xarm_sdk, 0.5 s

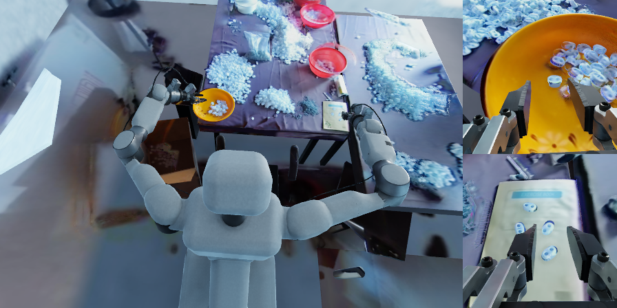R 699 -592 82, 76 -3 -64, -5 -100 0, 32. L 751 217 75, 48 -63 -62, -80 -60 -1, 35. Camera -180 2 1174, 46 2 -89, 7 -100 1
right.set_servo_cartesian([699.5, -592.1, 82.1, -179.6, -50.0, -3.1])
right.set_gripper_position(268)
left.set_servo_cartesian([750.8, 217.0, 75.0, -179.5, -51.9, -53.4])
left.set_gripper_position(294)

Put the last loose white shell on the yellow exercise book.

right.set_servo_cartesian([698.9, -590.0, 81.7, -179.8, -49.8, -2.8])
right.set_gripper_position(281)
left.set_servo_cartesian([750.8, 217.0, 75.0, -179.5, -52.0, -53.5])
left.set_gripper_position(300)
